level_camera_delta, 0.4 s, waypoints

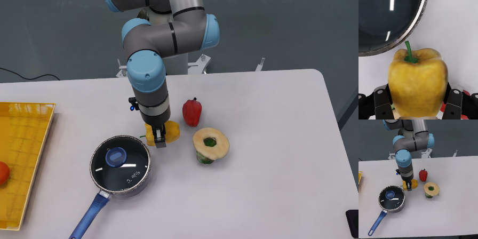R -94 783 378, 0 100 0, -12 0 99, 63. Camera 876, -5 88 47, 100 5 0

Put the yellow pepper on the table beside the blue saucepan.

R500529502500500500461
